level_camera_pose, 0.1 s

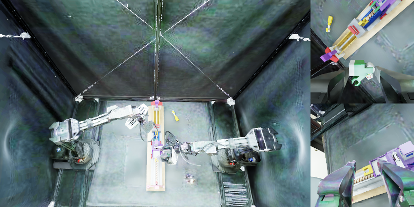R 54 1000 187, -85 53 -3, 23 42 88, 34. L -66 956 379, 19 96 18, -65 26 -71, 45. Camera 1216, 2 89 45, 100 -2 0
R514750297415553497523542588034 L483739345519596518435526429045

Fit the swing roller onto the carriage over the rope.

R514751295414551497523544587034 L484739340520596521438529427000
